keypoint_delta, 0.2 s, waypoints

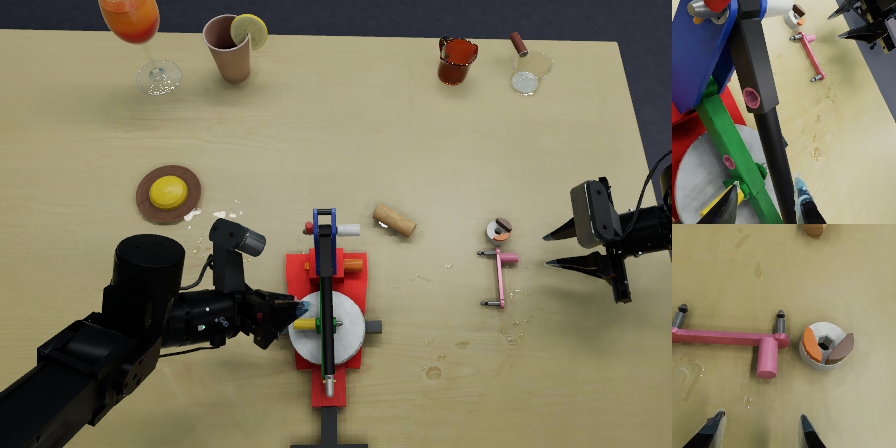R 298 702 288, -78 62 4, 5 1 100, 34. L -51 637 190, 82 50 27, 56 -67 -48, 28. Camera 746, 0 91 42, 100 0 0

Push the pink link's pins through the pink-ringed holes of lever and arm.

R500500500500500496500500505 L503505498504492497500504495
